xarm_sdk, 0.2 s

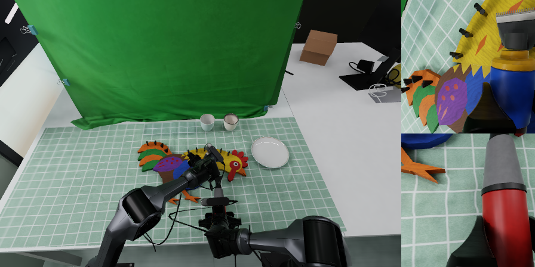R 184 -74 51, 53 -11 -84, -3 -99 12, 48. L 391 6 58, 51 19 -84, -60 -62 -50, 44. Camera -54 5 859, 62 -2 -79, -3 -100 0
right.set_servo_cartesian([183.5, -74.0, 50.5, 172.1, -31.9, 2.5])
right.set_gripper_position(408)
left.set_servo_cartesian([390.9, 6.1, 58.3, -149.1, -11.6, -50.7])
left.set_gripper_position(375)

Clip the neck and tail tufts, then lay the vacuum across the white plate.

right.set_servo_cartesian([194.0, -84.2, 79.3, 172.5, -29.5, 4.4])
right.set_gripper_position(28)
left.set_servo_cartesian([382.4, 28.4, 121.3, -148.5, -10.7, -54.8])
left.set_gripper_position(0)
